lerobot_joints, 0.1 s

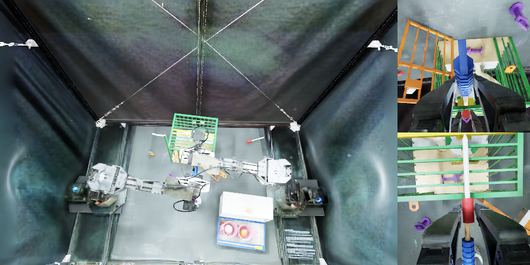R joints -8 25 -30 -26 93 87, 157 -1 215, 44 -6 -90, -11 -99 1, 14. L joints -6 18 -10 29 81 84, 62 11 181, 48 -6 -87, 11 99 -1, 20. Camera -216 10 1234, 44 -1 -90, 1 -100 2
{"right_j1.pos": -8.5, "right_j2.pos": 25.4, "right_j3.pos": -29.6, "right_j4.pos": -26.2, "right_j5.pos": 93.0, "right_j6.pos": 87.3, "right_grip.pos": 23, "left_j1.pos": -6.5, "left_j2.pos": 18.2, "left_j3.pos": -9.6, "left_j4.pos": 29.1, "left_j5.pos": 81.5, "left_j6.pos": 84.5, "left_grip.pos": 33}

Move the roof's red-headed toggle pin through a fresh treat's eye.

{"right_j1.pos": -10.0, "right_j2.pos": 25.4, "right_j3.pos": -29.5, "right_j4.pos": -26.2, "right_j5.pos": 92.5, "right_j6.pos": 86.5, "right_grip.pos": 0, "left_j1.pos": -6.5, "left_j2.pos": 18.2, "left_j3.pos": -9.6, "left_j4.pos": 29.1, "left_j5.pos": 81.5, "left_j6.pos": 84.5, "left_grip.pos": 0}
